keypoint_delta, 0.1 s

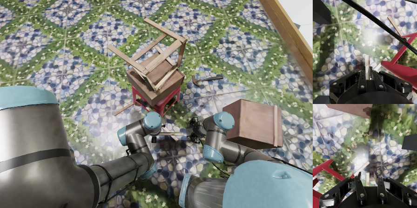R 177 840 141, -26 96 1, -3 1 -100, 47. L -24 878 143, 0 100 -1, 2 1 100, 17. Camera 1056, -1 93 36, 100 1 0

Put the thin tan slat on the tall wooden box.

R500501499499501494499501503 L559491499501500487501500519
